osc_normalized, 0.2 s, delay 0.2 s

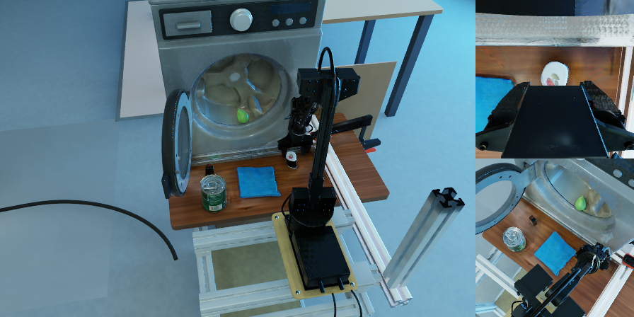R 254 -38 61, 17 0 -99, 2 -100 0, 50. Camera -459 236 806, 69 -11 -72, -16 -99 0

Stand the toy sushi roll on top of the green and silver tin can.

[0.022, -0.003, -0.112, 0.001, 0.003, -0.003, -1.00]
